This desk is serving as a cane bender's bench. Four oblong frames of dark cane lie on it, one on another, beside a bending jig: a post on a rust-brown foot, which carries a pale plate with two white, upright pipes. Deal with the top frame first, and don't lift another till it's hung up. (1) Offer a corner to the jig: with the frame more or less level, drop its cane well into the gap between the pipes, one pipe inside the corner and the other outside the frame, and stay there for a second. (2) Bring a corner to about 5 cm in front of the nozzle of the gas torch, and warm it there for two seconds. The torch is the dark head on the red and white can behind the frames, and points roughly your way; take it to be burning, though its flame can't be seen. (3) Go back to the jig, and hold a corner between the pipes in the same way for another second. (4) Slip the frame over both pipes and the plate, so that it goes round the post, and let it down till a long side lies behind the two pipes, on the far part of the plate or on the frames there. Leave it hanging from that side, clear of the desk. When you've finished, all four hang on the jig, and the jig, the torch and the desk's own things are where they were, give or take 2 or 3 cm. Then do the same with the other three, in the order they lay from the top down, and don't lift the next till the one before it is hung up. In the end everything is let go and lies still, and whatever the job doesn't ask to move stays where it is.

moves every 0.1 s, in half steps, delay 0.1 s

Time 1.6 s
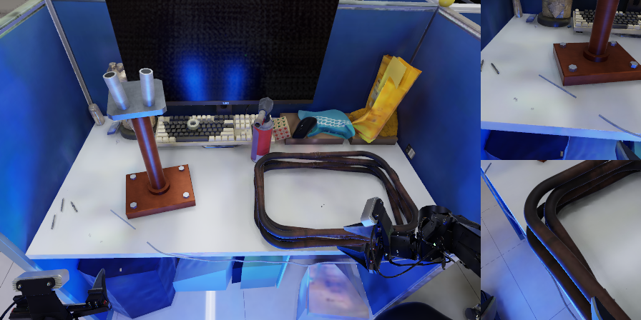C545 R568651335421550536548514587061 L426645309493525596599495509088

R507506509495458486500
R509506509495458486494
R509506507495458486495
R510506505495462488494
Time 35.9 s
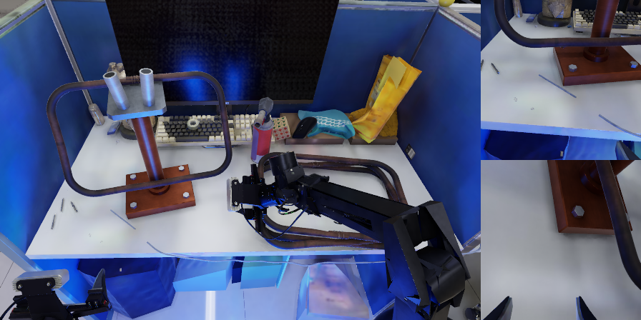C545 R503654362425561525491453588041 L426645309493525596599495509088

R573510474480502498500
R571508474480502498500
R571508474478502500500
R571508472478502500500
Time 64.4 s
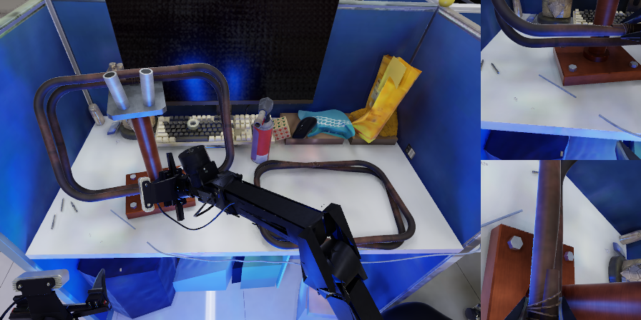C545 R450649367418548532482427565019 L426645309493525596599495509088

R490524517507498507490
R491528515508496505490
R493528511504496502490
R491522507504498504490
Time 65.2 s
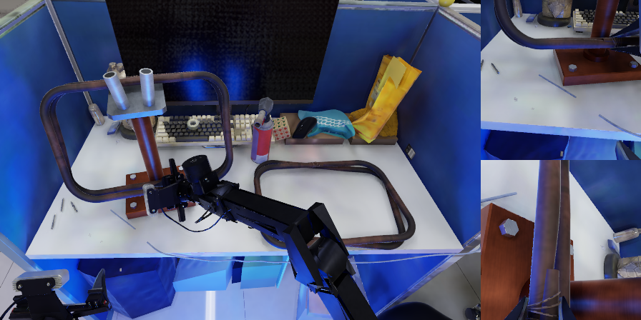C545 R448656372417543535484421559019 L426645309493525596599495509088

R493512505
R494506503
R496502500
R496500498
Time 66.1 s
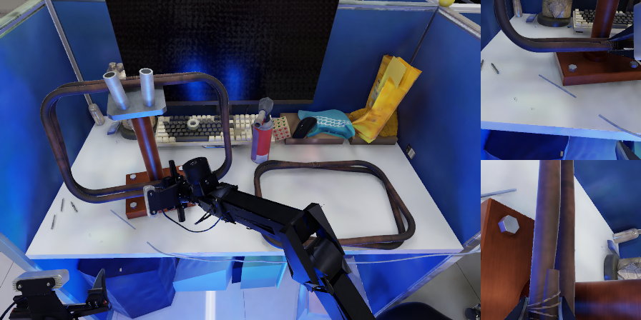C545 R447658373417542536484420558019 L426645309493525596599495509088

hold
hold
hold
hold
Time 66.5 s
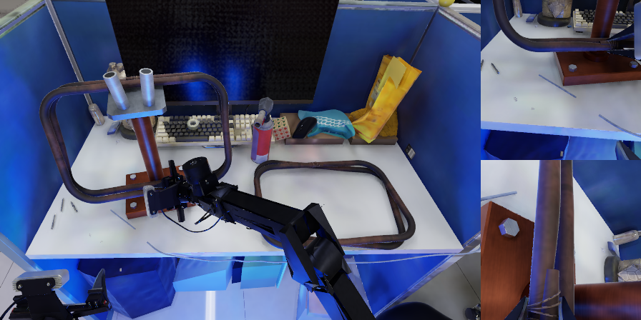C545 R447658373416542535484420558019 L426645309493525596599495509088

R500502500500500500514
R500502500500500500510
R502502500500500500507
R504510498
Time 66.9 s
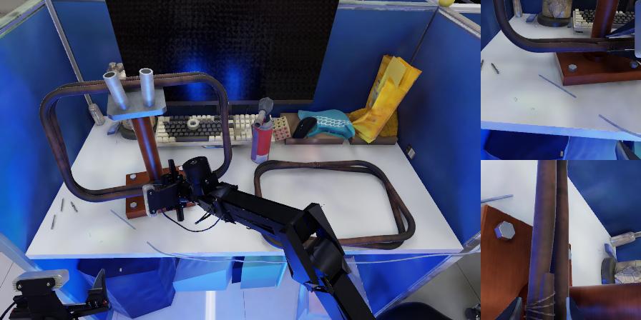C545 R447657373415540535485419557028 L426645309493525596599495509088

R504512498
R502510498
R509504491
R514494483
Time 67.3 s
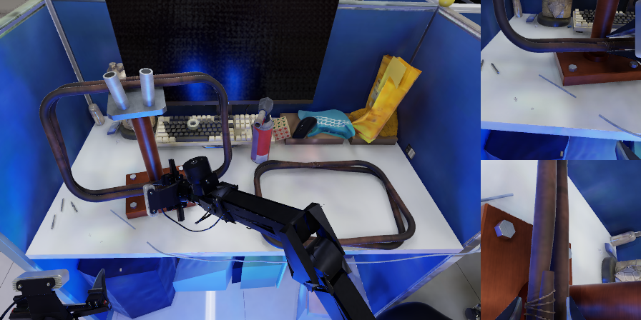C545 R447658373416541535485420558028 L426645309493525596599495509088

R533478473498500498506
R549464466498502500506
R534470477
R543484486494502501505
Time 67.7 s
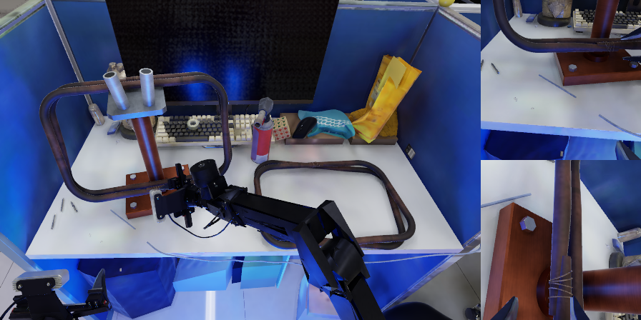C545 R454655367417544534483422560033 L426645309493525596599495509088

R560500483488502499500
R572498480484502497500
R572496484484502497500
R572502482482502496500
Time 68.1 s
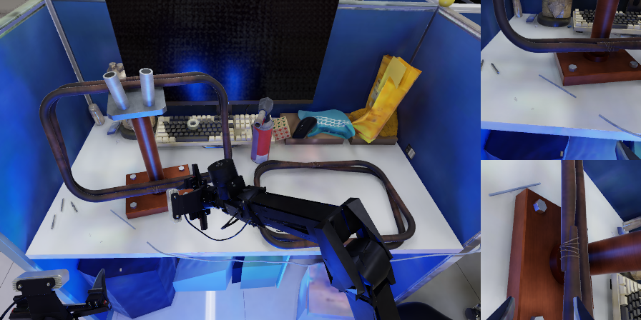C545 R466654364418547532484427566038 L426645309493525596599495509088

R572510480480502496500
R545506486486500499500
R543506486488500499507
R558510481484500497507
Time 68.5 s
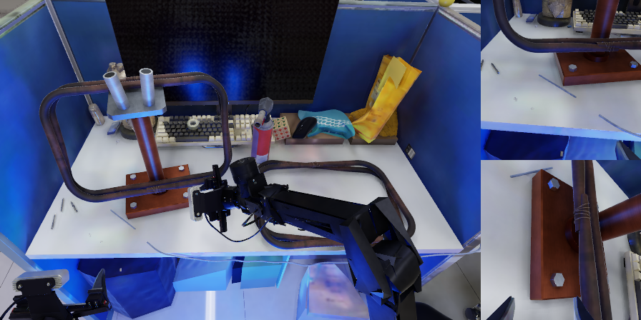C545 R478654362419552529484434573039 L426645309493525596599495509088

R572510480480500496500
R576510485480502496500
R574512481480500496500
R572512478480500494500
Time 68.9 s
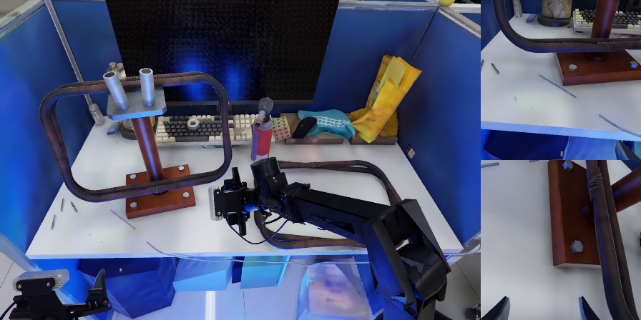C545 R493656359421557524485444582044 L426645309493525596599495509088

R544508484488498497500
R544510482488498497500
R556512477484498497500
R574510479480500496500
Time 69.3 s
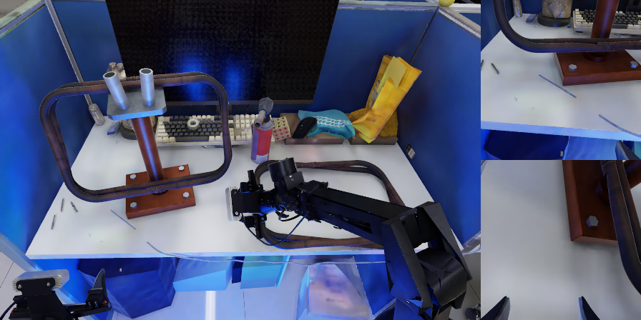C545 R504657357423560520485452586044 L426645309493525596599495509088

R576512479480500496500
R573512474480498498500
R573512472478498498500
R544508478486496499500
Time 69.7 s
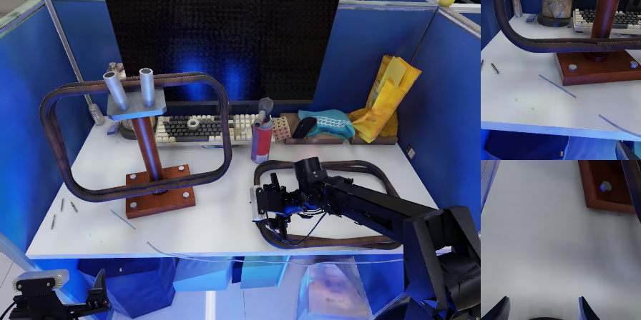C545 R519658355425564515487463592044 L426645309493525596599495509088

R542508480486496499500
R554504479484496501500
R572508478480500498500
R544508482486498499500
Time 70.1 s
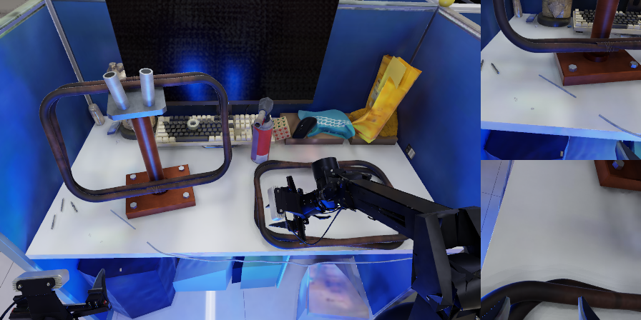C545 R529659353426566511487470594044 L426645309493525596599495509088

R540510480486496501500
R552510477482498502500
R572512476478500500500
R542508480484498501500
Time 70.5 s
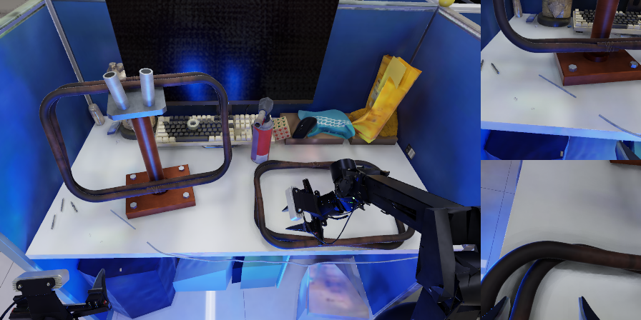C545 R540660351427568506488478597044 L426645309493525596599495509088

R538508477484498501500
R552508477482498500500
R572512476478500500500
R544508478484498501500
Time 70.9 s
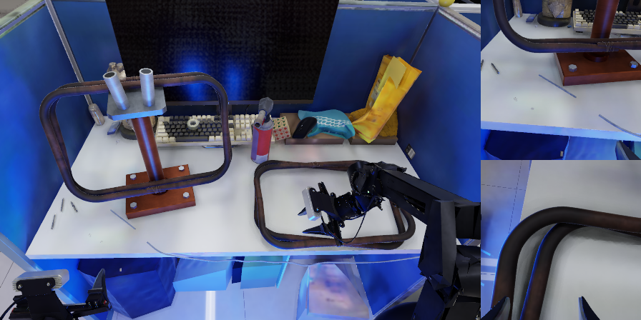C545 R552661349428569501489488599044 L426645309493525596599495509088

R542510476482498500500
R554510477480498500500
R569514474478500498500
R544508476482498498500
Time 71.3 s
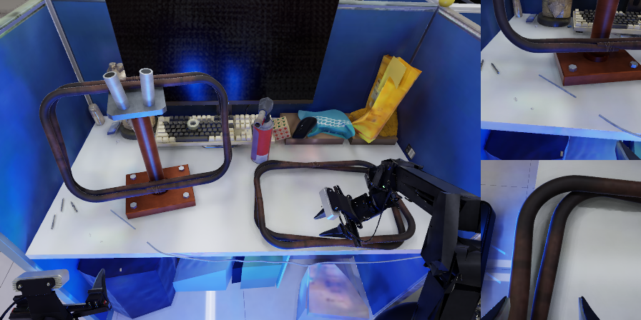C545 R561662348428569496490495599044 L426645309493525596599495509088

R532506479484498501500
R530506479486498501500
R534508479486498501500
R528506482486498501500
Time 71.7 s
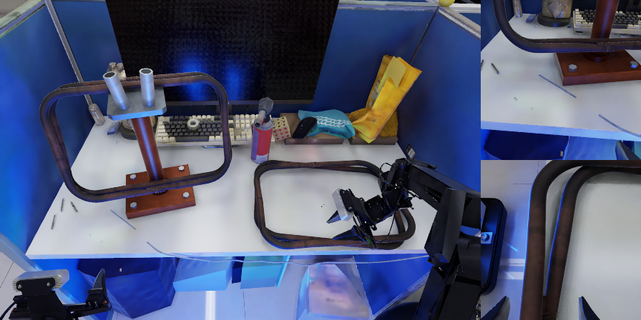C545 R570663346429570492491502600044 L426645309493525596599495509088

R520504482488498501500
R514504483490498501500
R511502485490498501500
R513504485490498503500
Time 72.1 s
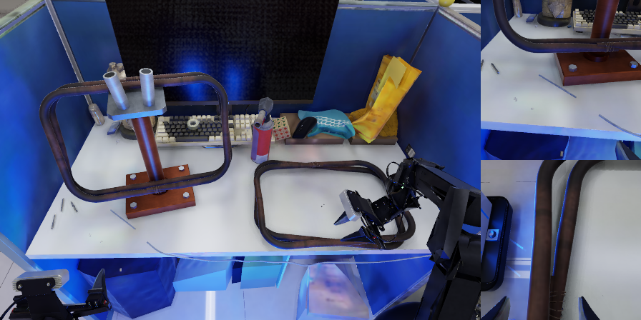C545 R573664345429570490491505599044 L426645309493525596599495509088

R514504483490498503500
R514504483490498501500
R505502484490498501500
R499500488492498501500
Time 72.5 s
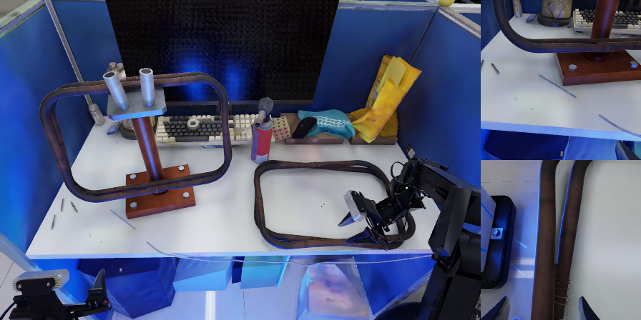C545 R576664344429570488491507599044 L426645309493525596599495509088

R497500488492498503500
R497500488494498503500
R497502488494498503500
R497502488494500503500
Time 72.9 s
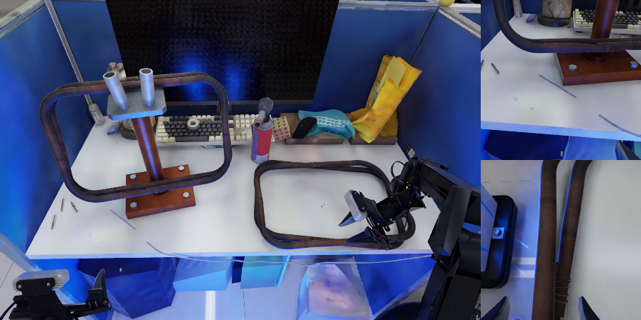C545 R576664344429570487490508599044 L426645309493525596599495509088

R497502490494500501500
R499500494
hold
hold
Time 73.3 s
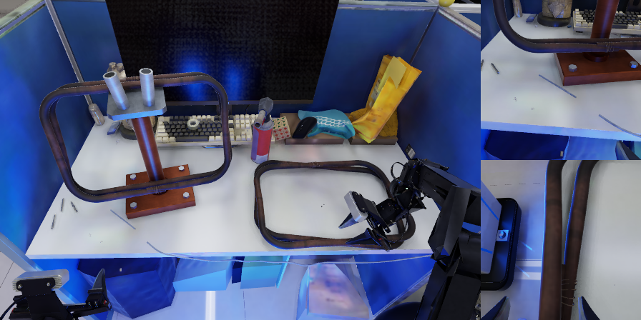C545 R576664343429569486490510599044 L426645309493525596599495509088

hold
hold
R506520501496500500500
R512542499494500499500
R512550499492500497500
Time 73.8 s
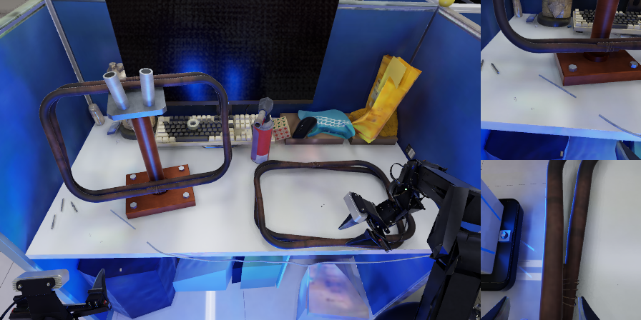C545 R576668342428568484490514599044 L426645309493525596599495509088

R510548503496500498500
R504530502
R502518502
R502506502500500500489
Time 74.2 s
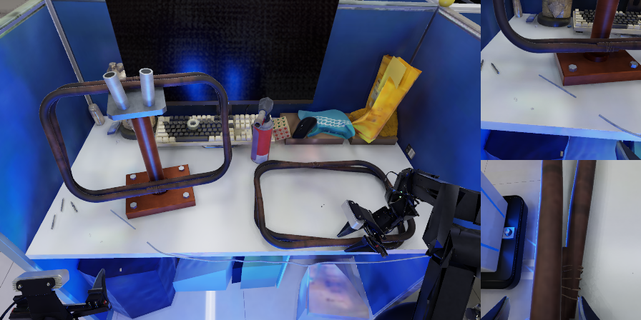C545 R577674342429568482490516598044 L426645309493525596599495509088

R502504502500500500489
R502500502500500500494
hold
hold
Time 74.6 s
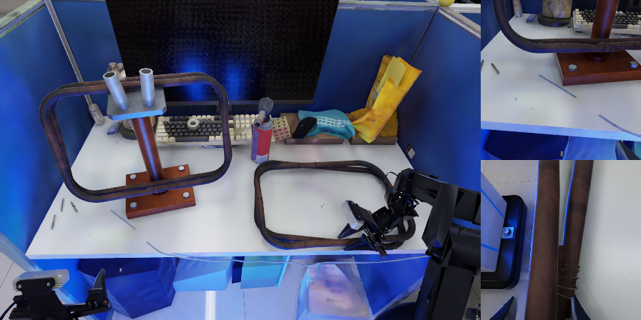C545 R578674343429568482490516598034 L426645309493525596599495509088

hold
R500500500500500498491
R500500500500500500491
R500500500498500500495
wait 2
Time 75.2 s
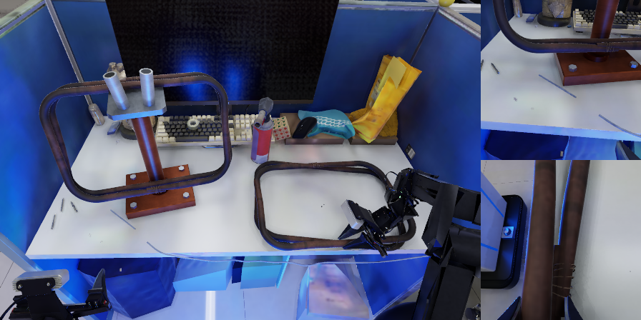C545 R578674343429568482490516598026 L426645309493525596599495509088

hold
R500500498500500500473
R500500498500500500473
R500500500500500500481
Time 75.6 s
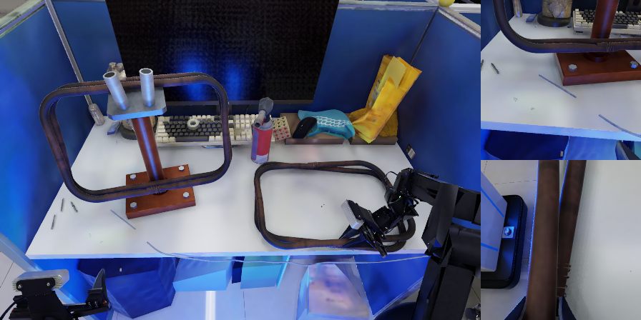C545 R578674343429568482490516598019 L426645309493525596599495509088

R500500500500500500481
R500500498500500500481
R500492498504500500490
R500484500510500501490
R492466497512502501490
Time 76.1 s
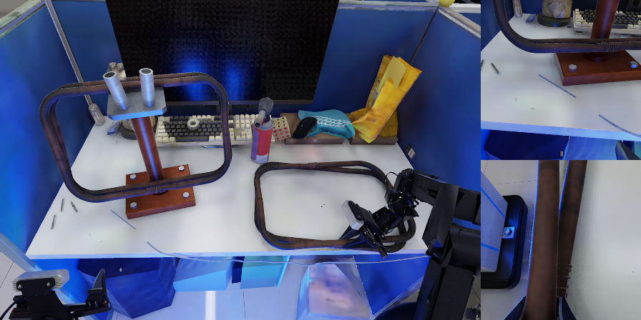C545 R578674341429568481490516598019 L426645309493525596599495509088

R482448498516504503490
R470438501517508510490
R462440501515510513490
R469458509513508513490
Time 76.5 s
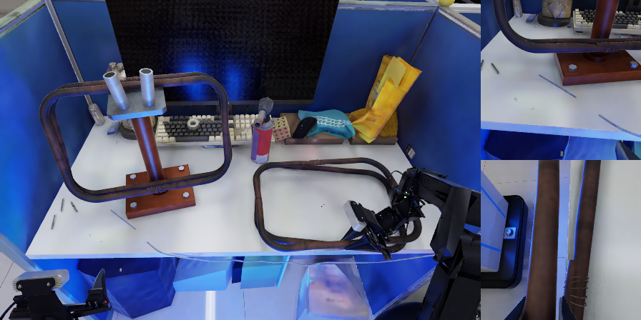C545 R575666337429569485492514599019 L426645309493525596599495509088

R482474516511506509490
R490484517511504507490
R490486517511504507490
R492486519511502507490
